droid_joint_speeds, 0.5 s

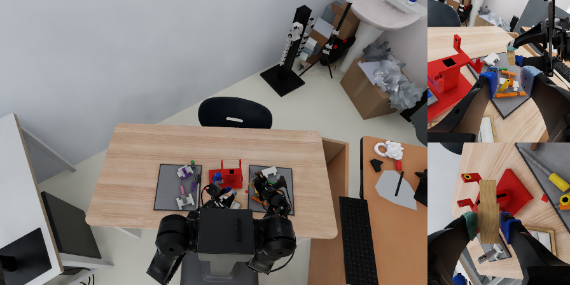R joints -9 -4 23 115 51 -22 -65, 268 -146 171, 68 37 -64, -48 -43 -76, 22. L joints 23 -16 27 112 -23 -16 2, 212 -35 212, 65 -75 -14, -66 -64 39, 25. Camera -111 17 1246, 47 2 -88, 2 -100 -2

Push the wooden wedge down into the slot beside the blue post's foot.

[-0.27, 0.00, -0.17, 0.12, 0.37, 0.15, 0.29, 1.00, 0.00, 0.00, 0.00, 0.00, 0.00, 0.00, 0.00, 0.74]
